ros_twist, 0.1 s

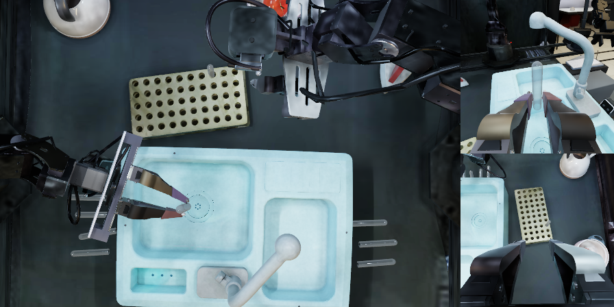R 142 -34 272, 3 53 -85, 100 -4 1, 31. L -47 73 231, -29 -92 -28, -95 30 0, 8. Camera 3 1 875, 4 0 -100, 1 -100 0

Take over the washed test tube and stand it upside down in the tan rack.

right_twist: {linear: {x: 0.000, y: 0.000, z: 0.000}, angular: {x: 0.00, y: 0.00, z: 0.00}}
right_gripper: {position: 0.032}
left_twist: {linear: {x: 0.198, y: 0.010, z: 0.004}, angular: {x: 0.09, y: -0.01, z: 0.42}}
left_gripper: {position: 0.000}
